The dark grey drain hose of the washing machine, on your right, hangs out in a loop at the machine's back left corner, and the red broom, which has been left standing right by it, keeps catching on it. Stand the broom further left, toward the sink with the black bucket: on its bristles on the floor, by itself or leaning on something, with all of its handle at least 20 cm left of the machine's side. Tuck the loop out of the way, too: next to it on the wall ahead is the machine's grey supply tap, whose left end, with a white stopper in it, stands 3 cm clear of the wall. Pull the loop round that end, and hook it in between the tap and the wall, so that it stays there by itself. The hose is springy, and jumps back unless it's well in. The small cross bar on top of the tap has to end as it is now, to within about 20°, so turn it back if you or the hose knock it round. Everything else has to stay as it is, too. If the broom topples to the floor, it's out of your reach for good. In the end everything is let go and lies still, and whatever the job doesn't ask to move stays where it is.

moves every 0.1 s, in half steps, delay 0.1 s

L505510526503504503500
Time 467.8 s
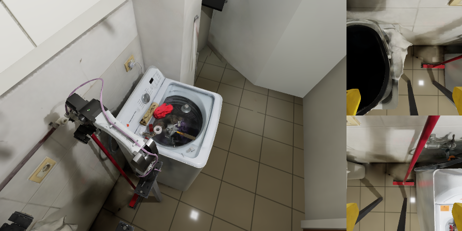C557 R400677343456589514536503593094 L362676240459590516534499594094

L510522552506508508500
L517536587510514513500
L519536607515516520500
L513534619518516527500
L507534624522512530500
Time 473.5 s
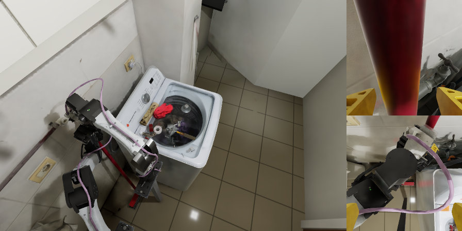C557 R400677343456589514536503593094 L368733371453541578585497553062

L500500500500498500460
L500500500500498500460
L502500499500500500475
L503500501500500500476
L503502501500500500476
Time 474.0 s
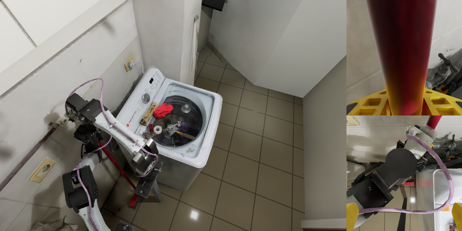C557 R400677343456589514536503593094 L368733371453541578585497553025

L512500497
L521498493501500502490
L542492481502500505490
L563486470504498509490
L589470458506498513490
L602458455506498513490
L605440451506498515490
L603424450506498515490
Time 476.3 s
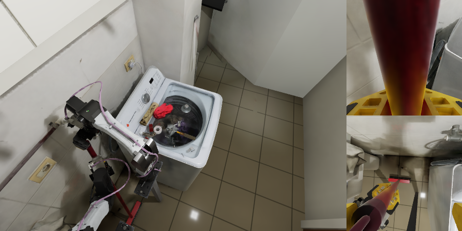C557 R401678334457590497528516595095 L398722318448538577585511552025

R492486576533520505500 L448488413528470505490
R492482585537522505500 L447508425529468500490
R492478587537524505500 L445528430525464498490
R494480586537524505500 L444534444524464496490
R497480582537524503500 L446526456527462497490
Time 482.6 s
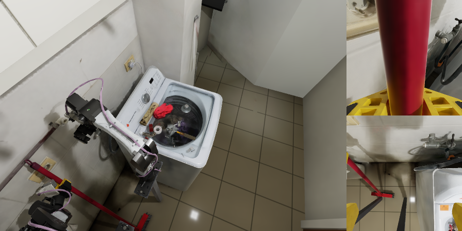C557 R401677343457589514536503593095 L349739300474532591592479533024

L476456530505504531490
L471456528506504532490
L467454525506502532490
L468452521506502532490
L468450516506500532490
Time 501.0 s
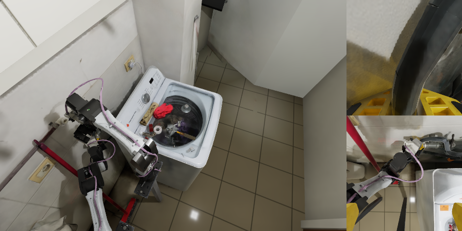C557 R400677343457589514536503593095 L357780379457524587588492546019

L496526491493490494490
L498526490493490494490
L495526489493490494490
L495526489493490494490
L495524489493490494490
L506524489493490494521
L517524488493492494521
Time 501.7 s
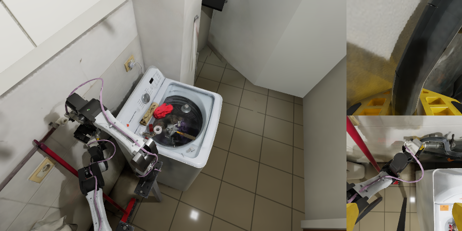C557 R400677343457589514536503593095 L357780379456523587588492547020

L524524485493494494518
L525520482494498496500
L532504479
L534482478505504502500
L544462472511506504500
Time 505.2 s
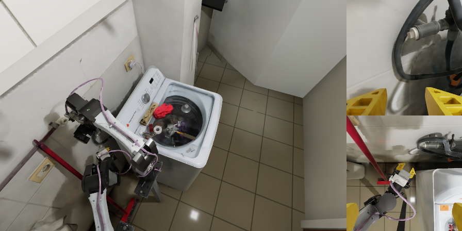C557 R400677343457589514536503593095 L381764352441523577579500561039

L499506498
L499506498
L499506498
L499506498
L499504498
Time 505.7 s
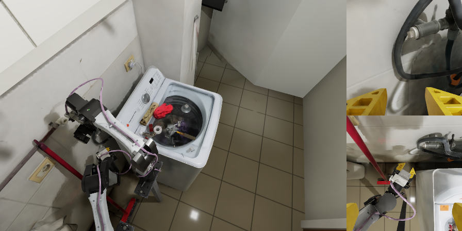C557 R400677343457589514536503593095 L381764352441523577579500561039

L500504500
L499504498
done
